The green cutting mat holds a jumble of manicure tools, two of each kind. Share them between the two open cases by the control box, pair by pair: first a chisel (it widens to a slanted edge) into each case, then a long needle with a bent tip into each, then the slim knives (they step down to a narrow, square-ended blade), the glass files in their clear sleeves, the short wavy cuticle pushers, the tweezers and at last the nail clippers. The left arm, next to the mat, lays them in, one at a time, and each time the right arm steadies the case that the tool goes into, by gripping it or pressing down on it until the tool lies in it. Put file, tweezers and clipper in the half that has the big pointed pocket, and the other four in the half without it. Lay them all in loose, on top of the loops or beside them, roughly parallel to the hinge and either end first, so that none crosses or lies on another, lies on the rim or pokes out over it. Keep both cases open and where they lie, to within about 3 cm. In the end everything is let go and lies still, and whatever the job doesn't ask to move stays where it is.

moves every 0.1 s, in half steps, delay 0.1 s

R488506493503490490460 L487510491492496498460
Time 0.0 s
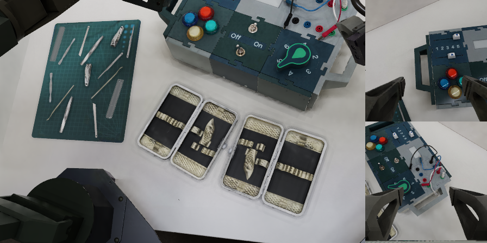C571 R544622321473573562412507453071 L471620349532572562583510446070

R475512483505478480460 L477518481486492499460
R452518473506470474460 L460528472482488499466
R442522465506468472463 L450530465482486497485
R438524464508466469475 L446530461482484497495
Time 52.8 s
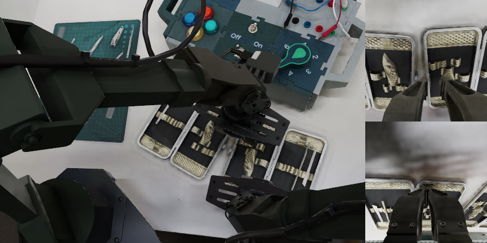C571 R503678267501596529596508472000 L497668291497600494588500453013

R506502498 L418498531502502500500
R504502498 L416498529
R504502498 L418500529502502500500
R504502498 L417500527
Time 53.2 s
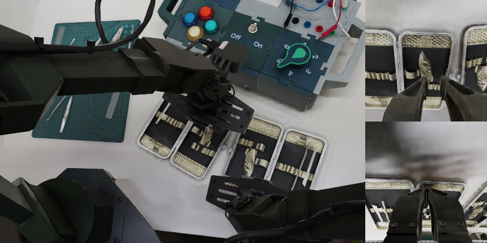C571 R503678267501596529596508472000 L483668298498600495587500451013

R506502498 L415500527500502500500
R506502498 L415500523
R506502498 L415502523500502500500
R504502498 L417502521
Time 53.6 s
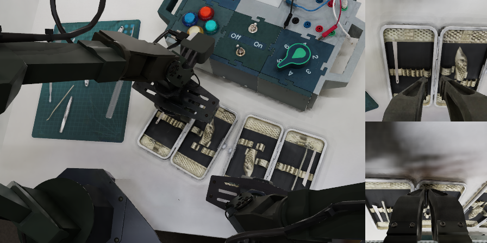C571 R503678267501596529596508472000 L471668303498600496586499450013

R504502498 L415502521502502500500
R504502498 L415502519
R506502498 L415502517
R506502498 L417502515500500500500
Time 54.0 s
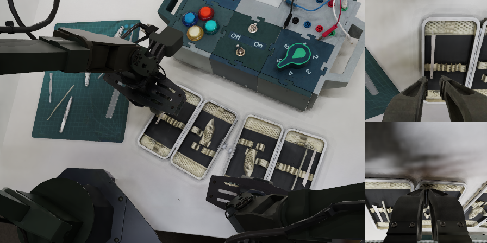C571 R503678267501596529596508472000 L455668308499600497585499448013

R504502498 L417502513
R502492500 L417502513500502500500
R498480502 L414502511
R500462500 L416502509
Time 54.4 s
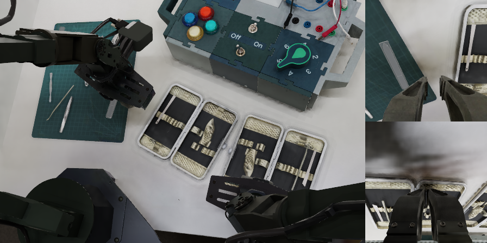C571 R503678267501596529596507473000 L443668312499600498584500446013

R496446496 L418502509500500500500
R482442501496498502500 L418502511
R474446503492494502500 L419502513500502500500
R451456515490494505500 L419502515
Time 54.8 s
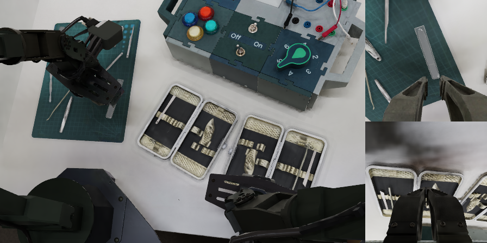C571 R504671267503596528597504474000 L429667314499600498583500445013

R431464528488494507500 L419504513
R424476530488494507500 L422504510500500500500
R428488528488494505500 L428506508
R433494526488494503500 L436508508498502498500
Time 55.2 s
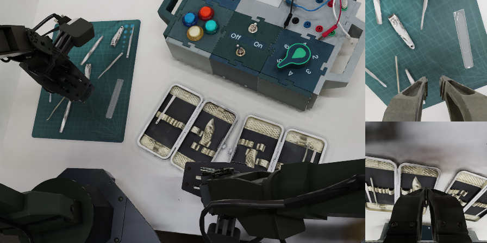C571 R493667271500598520598504480000 L413667318499600499582501443013

R437494524488494505500 L442510505
R457492517492498504500 L464508502
R461492514492496504500 L468510500500498500500
R459492514492494504500 L470510502
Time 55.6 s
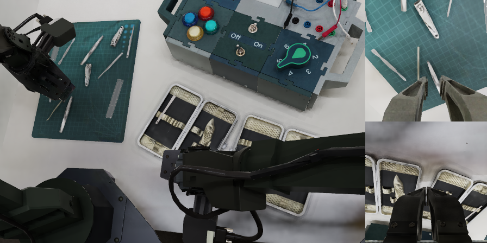C571 R486667274499599515599503483000 L406668319499600499582500442013

R465492512494496504500 L474510501500500500500
R471494512494496504500 L476510499
R471496510494494504500 L478512501500502498500
R471496512494496504500 L478512501
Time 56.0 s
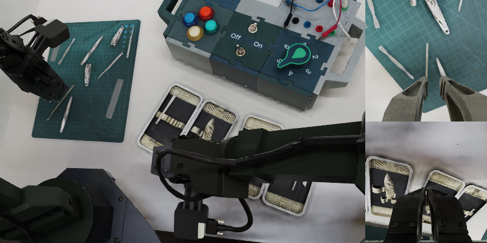C571 R482668276498599511599503487000 L402669320499600499581500441013

R478494509496498504500 L484508501
R480494507496498504500 L488510497
R478496507494496504500 L488512499
R478496507494496504500 L488514499
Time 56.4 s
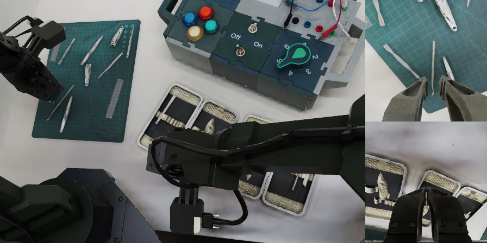C571 R479669276497600507599503490000 L400670320500600499581500441013

R480498507 L490514499
R482498505 L492514498500500500500
R486496505 L494510496
R484490505 L496506496
